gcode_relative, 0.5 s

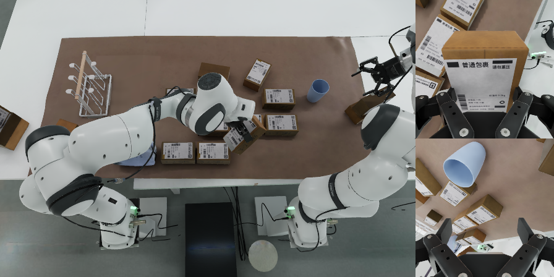R 450 -594 219, -3 61 -80, -76 -53 -38, 88. L 256 -123 193, -9 -38 -92, -87 -41 26, 79. Camera -140 10 1135, 37 1 -93, -1 -100 -1

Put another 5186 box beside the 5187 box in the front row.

T1 G91 G1 X7.0 Y-59.3 Z-7.5 A-7.1 B4.1 C-3.4 S88.4
T2 G91 G1 X-15.5 Y-12.3 Z-10.1 A7.9 B-3.0 C-6.5 S39.1
